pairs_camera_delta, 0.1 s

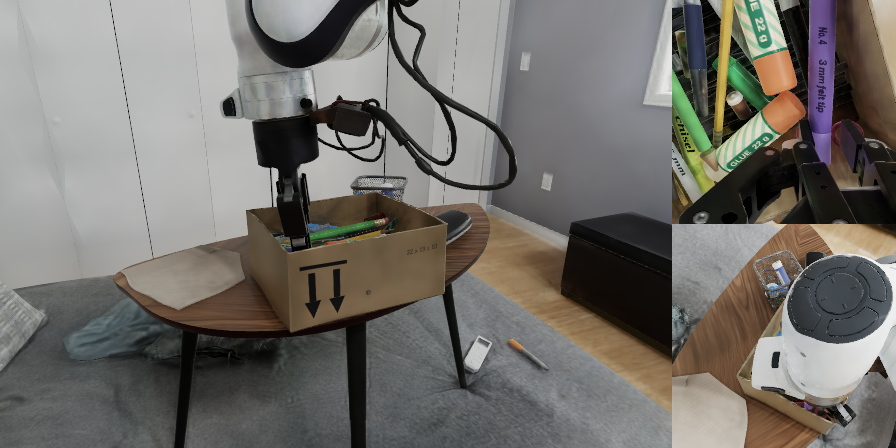R -44 32 596, 12 94 31, 2 31 -95, 27. Camera 309, -4 -95 -32

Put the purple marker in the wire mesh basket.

position x=-4 y=+3 z=+4 rotation rx=+0.6 ry=+0.1 rz=-0.4 grip=-27
